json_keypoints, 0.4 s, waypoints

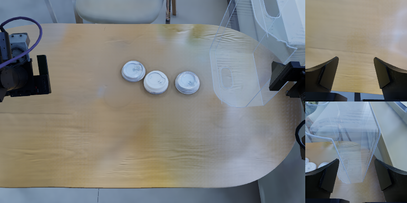R 390 -336 247, 100 2 -6, 1 -100 -9, 86. L 391 350 135, 56 4 -83, 8 -100 0, 87. Camera 0 10 848, 44 0 -90, 0 -100 0
{"right": {"points": [270.5, -338.8, 254.2, 389.4, -283.3, 251.2, 391.0, -389.4, 241.9]}, "left": {"points": [324.0, 344.3, 234.3, 395.3, 296.6, 134.9, 387.2, 402.8, 135.2]}}

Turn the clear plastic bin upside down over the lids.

{"right": {"points": [293.2, -339.2, 263.2, 412.6, -284.6, 264.2, 413.6, -391.0, 255.7]}, "left": {"points": [324.5, 344.6, 233.2, 395.2, 296.4, 133.5, 387.4, 403.0, 133.8]}}
